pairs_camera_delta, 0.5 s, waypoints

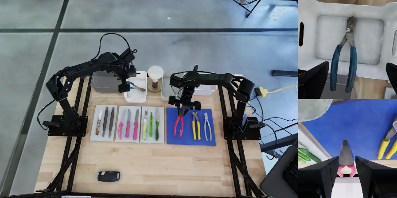R 188 83 1014, -15 86 49, 98 21 -7, 29. L -118 -98 1018, 27 33 90, 6 93 -36, 69. Camera 1024, 0 -43 -90

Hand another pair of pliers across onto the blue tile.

R: position x=+17 y=+9 z=+8 rotation rx=+0.5 ry=-1.9 rz=-6.4 grip=-29 | L: position x=-5 y=-5 z=+23 rotation rx=-0.3 ry=-1.9 rz=+3.6 grip=-1
